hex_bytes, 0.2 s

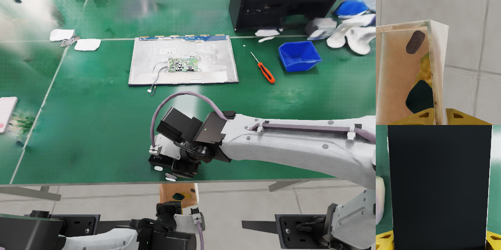R -24 532 157, -30 95 7, 20 -1 98, 48. L -36 636 33, 31 81 49, 13 47 -87, 4. Camera 563, -1 89 46, 100 1 0

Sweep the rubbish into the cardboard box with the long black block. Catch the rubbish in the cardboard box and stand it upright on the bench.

7FE8058007F47FD803F5F804803800800800800FFF
